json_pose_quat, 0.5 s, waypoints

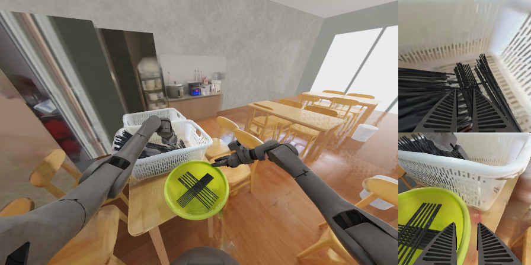R 586 -63 132, 36 71 -60, 84 -53 -12, 42. L 777 252 140, 62 11 -78, 17 -99 0, 29. Base. Camera 48 26 672, 86 2 -51, 1 -100 -1
{"right": {"position": [0.586, -0.063, 0.132], "rotation": [0.262, -0.795, -0.411, -0.362], "gripper": 0.042}, "left": {"position": [0.777, 0.252, 0.140], "rotation": [0.028, -0.940, -0.082, -0.331], "gripper": 0.029}, "base": [0.000, 0.000, 0.000]}

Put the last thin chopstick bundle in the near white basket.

{"right": {"position": [0.579, -0.069, 0.171], "rotation": [0.280, -0.772, -0.404, -0.404], "gripper": 0.044}, "left": {"position": [0.775, 0.249, 0.222], "rotation": [-0.025, -0.894, 0.041, -0.445], "gripper": 0.030}, "base": [0.000, 0.000, -0.001]}
